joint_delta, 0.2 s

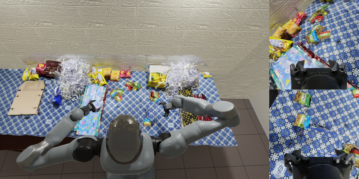R joints 70 31 -147 114 28 2 -28, 346 -298 120, 12 33 -94, 95 23 20, 102. L joints 109 -17 -46 -123 -27 29 18, 424 282 145, 60 -33 -73, -75 -55 -36, 76. Camera -90 -27 1339, 48 -3 -88, -4 -100 1

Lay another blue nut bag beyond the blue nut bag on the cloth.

R519500497475458528475501 L366567645528487484494499
